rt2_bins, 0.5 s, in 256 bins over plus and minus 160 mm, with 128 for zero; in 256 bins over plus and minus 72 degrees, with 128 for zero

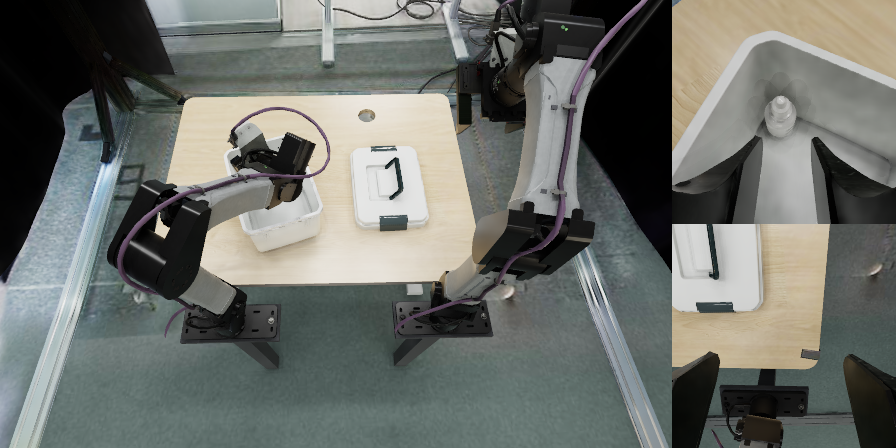R 280 -275 307, 47 1 -88, 0 -100 -1, 87. L 329 192 109, 69 60 -41, 68 -73 5, 34. Camera -199 8 838, 47 -1 -88, -2 -100 0

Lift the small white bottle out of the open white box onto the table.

0 128 128 128 128 128 128 0 129 129 125 129 129 129 157
